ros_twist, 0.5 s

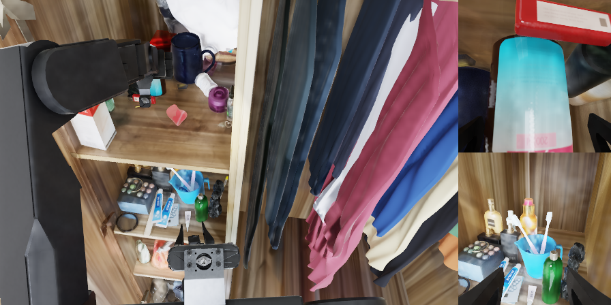R 328 39 218, 99 13 -1, 13 -99 1, 50. L 665 150 469, 71 2 -71, -3 100 0, 87. Camera -85 -9 977, 66 -6 -75, -5 -100 3

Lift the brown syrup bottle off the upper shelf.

right_twist: {linear: {x: 0.000, y: 0.000, z: 0.000}, angular: {x: 0.00, y: 0.00, z: 0.00}}
right_gripper: {position: 0.051}
left_twist: {linear: {x: 0.000, y: 0.000, z: -0.001}, angular: {x: 0.00, y: 0.01, z: 0.00}}
left_gripper: {position: 0.088}
